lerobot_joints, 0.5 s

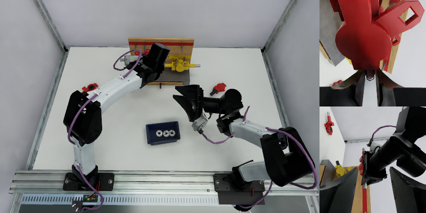R joints 22 78 29 62 -65 -77, 270 -46 256, 5 100 8, 3 -8 100, 55. L joints -38 109 95 -26 -34 -113, 473 21 220, 84 6 -54, 54 -2 84, 17. Camera -174 16 938, 50 0 -87, 1 -100 0
{"right_j1.pos": 21.9, "right_j2.pos": 78.5, "right_j3.pos": 28.5, "right_j4.pos": 61.7, "right_j5.pos": -64.7, "right_j6.pos": -77.4, "right_grip.pos": 60, "left_j1.pos": -38.3, "left_j2.pos": 109.2, "left_j3.pos": 94.8, "left_j4.pos": -25.8, "left_j5.pos": -34.4, "left_j6.pos": -112.9, "left_grip.pos": 19}

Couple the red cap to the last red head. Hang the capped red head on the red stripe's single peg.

{"right_j1.pos": 22.0, "right_j2.pos": 78.4, "right_j3.pos": 28.7, "right_j4.pos": 61.8, "right_j5.pos": -64.7, "right_j6.pos": -77.4, "right_grip.pos": 60, "left_j1.pos": -34.4, "left_j2.pos": 107.2, "left_j3.pos": 86.2, "left_j4.pos": -14.9, "left_j5.pos": -28.5, "left_j6.pos": -104.3, "left_grip.pos": 0}
